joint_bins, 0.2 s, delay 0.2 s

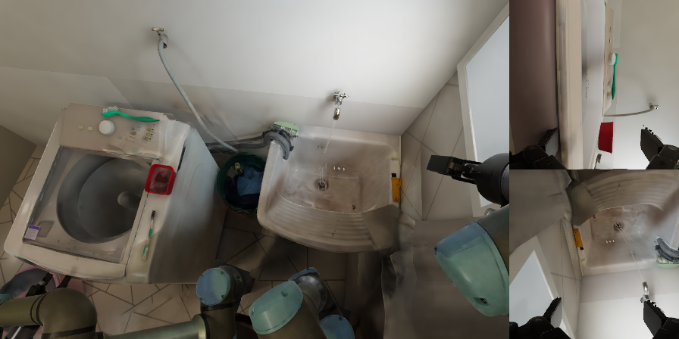R joints 47 -104 51 -58 -71 -39, 387 -264 1038, 46 3 -89, -1 100 3, 87. L joints 206 -41 60 -27 -152 263, -162 773 550, 100 -3 -5, 5 1 100, 87. Camera 98 -8 1525, 34 22 -92, 33 -94 -10

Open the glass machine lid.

128 128 128 128 128 128 255 128 127 129 128 128 128 255
